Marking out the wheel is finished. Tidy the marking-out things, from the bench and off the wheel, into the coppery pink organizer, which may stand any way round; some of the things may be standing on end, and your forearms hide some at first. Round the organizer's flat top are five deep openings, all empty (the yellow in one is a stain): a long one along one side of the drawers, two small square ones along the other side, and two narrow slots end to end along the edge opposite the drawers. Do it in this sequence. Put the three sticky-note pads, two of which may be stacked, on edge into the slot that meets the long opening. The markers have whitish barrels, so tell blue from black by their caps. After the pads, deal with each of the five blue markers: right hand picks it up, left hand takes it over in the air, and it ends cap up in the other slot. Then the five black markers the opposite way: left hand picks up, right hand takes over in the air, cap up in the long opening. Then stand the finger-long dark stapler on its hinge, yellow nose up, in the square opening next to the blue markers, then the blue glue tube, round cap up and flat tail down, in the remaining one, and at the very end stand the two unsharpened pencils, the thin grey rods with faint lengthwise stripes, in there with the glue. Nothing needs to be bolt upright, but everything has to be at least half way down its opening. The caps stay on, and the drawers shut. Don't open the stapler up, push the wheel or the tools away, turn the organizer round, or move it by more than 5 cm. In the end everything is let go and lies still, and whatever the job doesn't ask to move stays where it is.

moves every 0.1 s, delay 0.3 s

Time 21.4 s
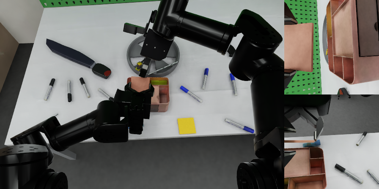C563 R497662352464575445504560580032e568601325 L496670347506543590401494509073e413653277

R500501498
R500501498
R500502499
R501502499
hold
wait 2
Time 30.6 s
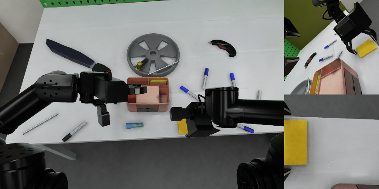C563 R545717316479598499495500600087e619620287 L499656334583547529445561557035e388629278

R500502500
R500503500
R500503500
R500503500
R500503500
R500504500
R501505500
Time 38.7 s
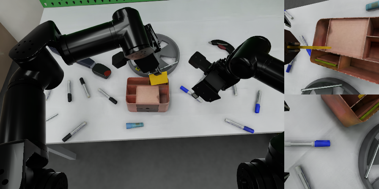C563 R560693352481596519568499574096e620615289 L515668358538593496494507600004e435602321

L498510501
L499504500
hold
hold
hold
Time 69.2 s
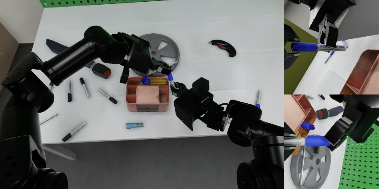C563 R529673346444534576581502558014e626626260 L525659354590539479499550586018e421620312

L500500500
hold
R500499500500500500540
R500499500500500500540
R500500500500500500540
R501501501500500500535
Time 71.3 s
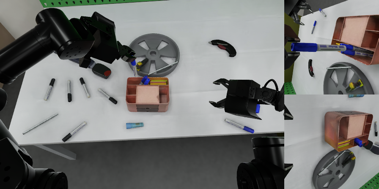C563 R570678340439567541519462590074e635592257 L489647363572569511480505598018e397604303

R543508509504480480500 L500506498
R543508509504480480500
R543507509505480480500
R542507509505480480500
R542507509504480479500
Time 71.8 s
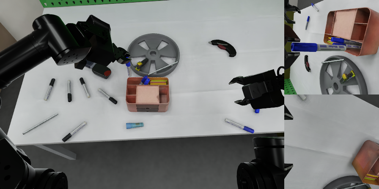C563 R596684342459588524463460584074e635595260 L485650364569571515479500598018e394604300

R542507510504480479500
R541506511504480480500
R541506510504480480500
R541505511504479480500
R535507510504482483500
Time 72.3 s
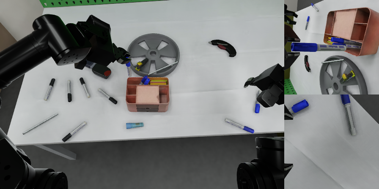C563 R619689344488597519423478560074e633603264 L485650364569571515479500598018e394604300

R529508510503486486500
R516514506501492492500
R505517505501498498500
R498511503
R498504501e498507500
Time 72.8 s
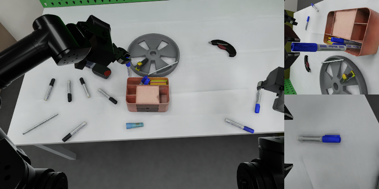C563 R635693347508597523407499536074e632606267 L485650364569571515479500598018e394604300

Re499506499
R499504498
R499504497
hold
hold
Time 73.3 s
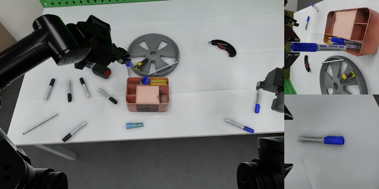C563 R635696349508597524406499535074e631609268 L485650364569571515479500598018e394604300

hold
hold
hold
hold
hold
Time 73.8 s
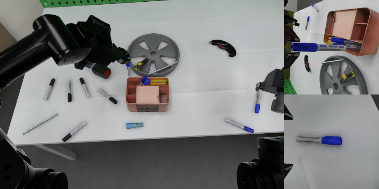C563 R635697349508597524406499535074e631610268 L485650364569571515479500598018e394604300

L500507499
L500514499
L500531498
L499544499
L498556498
L499561497
L505555495497499504490
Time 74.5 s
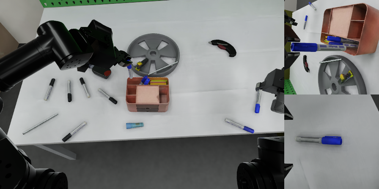C563 R635697349508597524406499535074e631610268 L486657364569570516480498598018e395607300

L511548494498499507490
L518528495500501509490
L517516494499500510490
L515505497500500508490
L513501499501501506490
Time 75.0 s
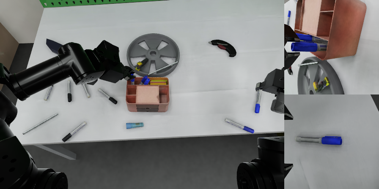C563 R635697349508597524406499535074e631610268 L488682363564575516479498598018e399616301

L509500500500500505490
L508500500500500505490
L504499501
L502499501
hold
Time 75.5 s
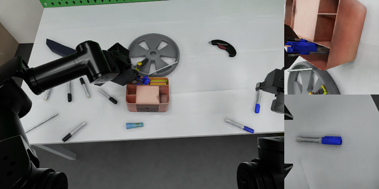C563 R635697349508597524406499535074e631610268 L494685362554583515479495598018e407617307

hold
hold
R501506500500501499465 L499500501500500500529
R502511500500502499465 L499500500500500500529
R503524500500504500475 L500500500500500500524
R505533500500506501492 L500500500500500500508
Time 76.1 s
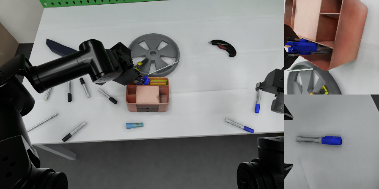C563 R635697349509597524406500535070e631610269 L495685362553583515480495598019e409617308

R502534500499504501500 L498490500
R499530503 L496481499
R497520505 L501462496505503496500
R497512506 L507449492510507492500
R498504504 L512449489513509490500
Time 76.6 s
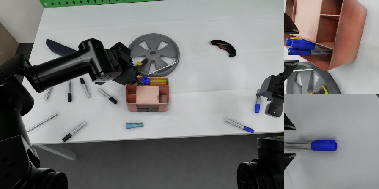C563 R638709348511597523409501541040e628616271 L495684361553584515480495598046e408616308

R499500503 L514455489513510490500
R499499502 L510470490509507492500
R499499502 L506481493506504495500
R499499502 L502492497503502498500
R499499502 L501497498
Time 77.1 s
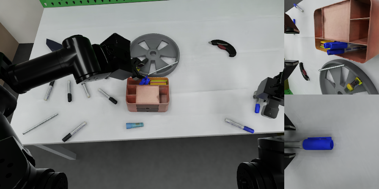C563 R638714349511597523409500541040e626619273 L499663357565573521490481598046e400611304

R499499502
hold
hold
hold
hold
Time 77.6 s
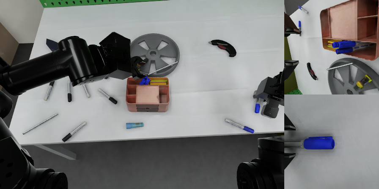C563 R638714350511597523409500541040e626619273 L500659356568570522492477597046e398610302

R500500500500500500460
R500500500500500500460
R500500500500500500472
R500500500500500500486
R500500500500500500486
R501499500500500500486
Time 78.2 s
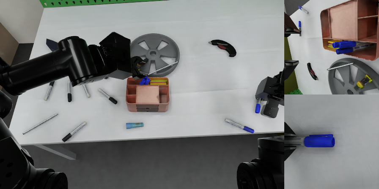C563 R637714350511597523409500541014e626619273 L500659356568570522492477597046e398610302

R501491500
R500482500
R494470501499502502490
R486463500498503504490
R467469505496505509490
R453478508493508512490
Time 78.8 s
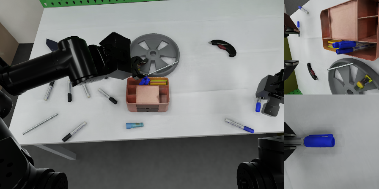C563 R635708350509597522409499542014e626618273 L500659356568570522492477597046e398610302

R442484511493509515490
R438485512494508516490
R441485511493508515490
R440485510492508515490
R439485510493509515490
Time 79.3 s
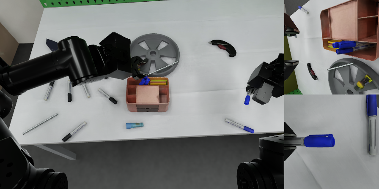C563 R616697352494599511416489554014e625618275 L500659356568570522492477597046e398610302

R439485510493509515490
R440485508492508515490
R440485507492508515490
R440485508493508515490
R440485508493508515490
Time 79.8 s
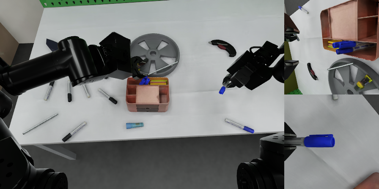C563 R584688356467595499433478571014e619626281 L500659356568570522492477597046e398610302

R440485507492508515490
R440485507492508515490
R440485507492508515490 L505497499502501498500
R440485507492508515490 L509493498504503497500
R447487505493507513490 L519486495507506494500
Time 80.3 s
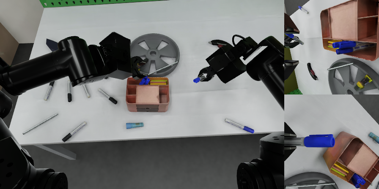C563 R558681360446584494450473582014e612632284 L500659356568570522492477597046e398610302

R454488504494506511490 L527481493510508491500
R469492503496504508490 L534488494510508492500
R479495502498503506490 L538497497508507493500
R490498501499502503490 L534508499503504496500
R496500499 L526516503
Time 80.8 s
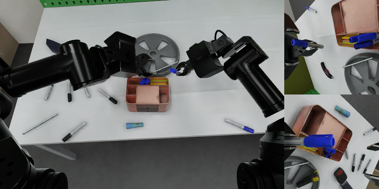C563 R533674363429570493467475591014e604638288 L509653355576560524498465594046e399611302

L517515504
L512511503
L505506501
L502503500
hold
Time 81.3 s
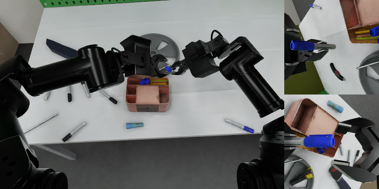C563 R529673363426567493469475592014e602640288 L522656356580555523500461592046e406616306

hold
hold
L501501500500500501460
L501500500500500500460
L500500501500500500466
L500500501500500500483
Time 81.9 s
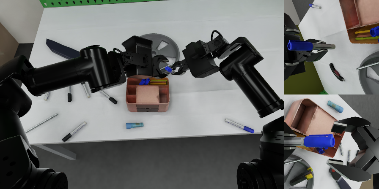C563 R529673363426567493470475592014e602640288 L523657356580555523501461592035e407617307

L500500500500500500483
L499500500500500500483
R500500500500500500540
R500500500500500500540
R500500500500500500540
R500500500500500500535
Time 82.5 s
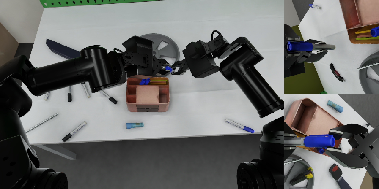C563 R529673363426567494470475592017e602640288 L523657356580555523501461592018e408617307

R507493500500500500523
R515487501500500500512
R532485496499504496500 L495496501499500502490
R543487490498507493500 L490492503497500504490
R549501478495512488500 L476484508494498507490
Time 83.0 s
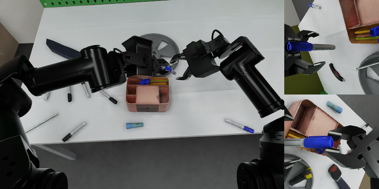C563 R530672363426566493469475592072e604639287 L523657356580555523501461592018e407616307

R550517469493516484500 L465478511491498510490
R549523463493516482500 L455476516490497513490
R549524462493516482500 L451477518489496514490
R549523462492517483500 L449482519488496514490
R549523461492517483500 L449487518488496514490
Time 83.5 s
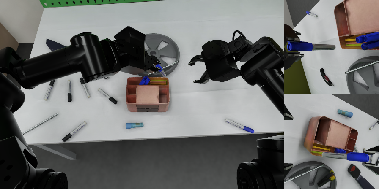C563 R552671354439579503487486598073e619630274 L509652357570570513505477597018e405607308

R548523460492516483500 L455496516490497513490
R547523459491516483500 L463501514492497511490
R547523459491516483500 L480509507495498506490
R547522460491516483500 L494513503
R546523459491515483500 L501510500
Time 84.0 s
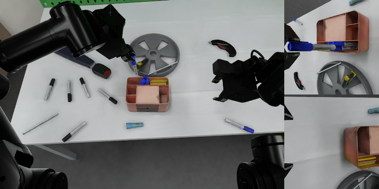C563 R573680339463592509513496599073e630616260 L488648363554584501503497600018e403596309

R545522459491515484500 L500505500
R538523462492513486500e501496491
R531524466492511488500e499506491
R514523480496507495500
R504519496
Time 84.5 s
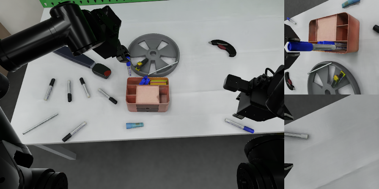C563 R596688324492600505540499592073e634604255 L484651364551586499502500600018e403595309

R501510502
R500502504
R501498504
R501499502
hold
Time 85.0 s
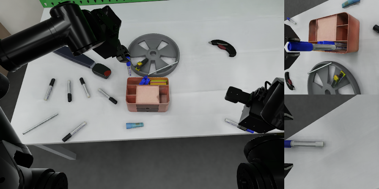C563 R601698316500600500547501588073e634608252 L484651364551586499502500600018e403595309

hold
hold
L501507499
L501513499
L500530498
L500543499
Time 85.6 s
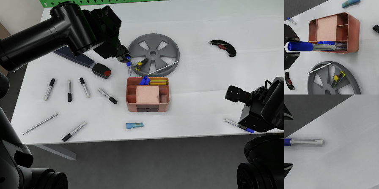C563 R601697317500600500547500588073e634608253 L484652364551586499502500600018e404596309

L499555497
L499559497
L502553497499499502490
L505546497499499505490
L510528498500501507490
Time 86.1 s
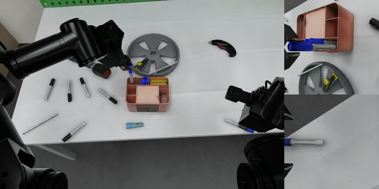C563 R602697317500600500547500588073e634608253 L485672365551586500502498600018e405604309

L511517498500501508490
L511507501500500507490
L509503502501500507490
L507500502501500506490
L506500501501500505490
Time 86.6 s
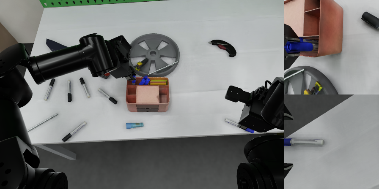C563 R602697317500600500547500588073e634608253 L488686364542591499502500600018e412610312

L503500501
hold
hold
hold
hold
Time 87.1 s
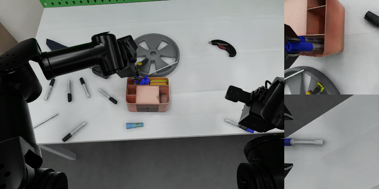C563 R602697317500600500547500588073e634608253 L491686364535594500503499600018e418609315

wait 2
R500506501499500500466 L500500500500500500529
R500512501499500500466 L500500500500500500529
R499522505501501500475 L500500500500500500524
R499530507502502500492 L500500500500500500507
R497530505 L499490500
R497525506 L498480500
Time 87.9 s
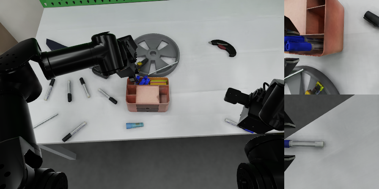C563 R602701316501600499547501588044e633610253 L491686365535594500502499600041e418608315

R497517505 L505462501494500496500
R497512502 L511450501489499492500
R498505503 L516449506488498490500
R499501502 L519454504487498490500
R499499502 L515469503490499493500
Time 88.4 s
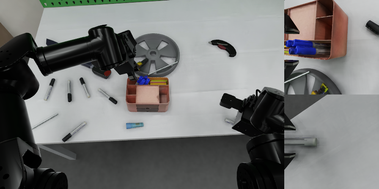C563 R602714317500600500549500587040e630619253 L492677363538592493502506600045e418605316

L510479504494499495500
L505491502497499497500
L503496501
L502499499
hold
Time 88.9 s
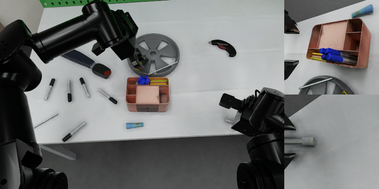C563 R602715317500600500549500587040e629620253 L498661364549585479501523597045e422599318

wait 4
R500500500500500500460
R500500500500500500460
R500500500500500500472
R500500500500500500486
R500500500500500500486
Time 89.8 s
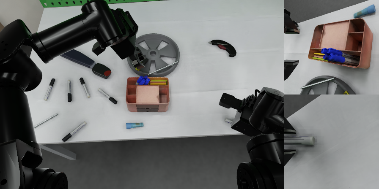C563 R602715318500600500549500587021e629620253 L498660365550584479501524597045e422599318

R500500500500500500486
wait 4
R500491500
R500482500
R496471502502496498490
R492465502504492496490
R479472507508484493490
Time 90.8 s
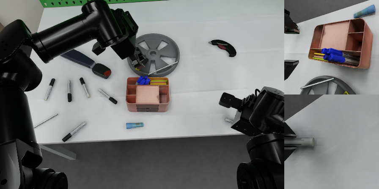C563 R601711318499600501549500587014e630619253 L498660364550584479501524597045e422599318

R472482511512478490490
R464484515514476490490
R465480521516476490490
R463480522516476491490
R463480522516476491490
